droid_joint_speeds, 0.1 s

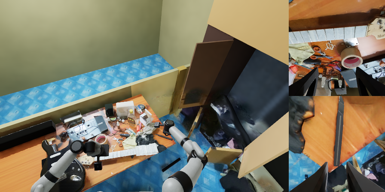R joints -51 37 -54 -79 -14 45 -71, 525 -244 80, 0 0 -100, 95 -31 0, 27. L joints 54 102 92 -135 7 -53 -83, 328 218 213, 25 1 -97, -4 100 0, 54. Camera -72 -32 1179, 68 -3 -73, -3 -100 1

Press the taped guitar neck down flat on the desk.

[-0.04, 0.00, -0.14, -0.26, 0.04, 0.23, 0.00, 0.68, 0.07, 0.15, -0.13, 0.25, -0.26, -0.12, 0.25, 0.57]
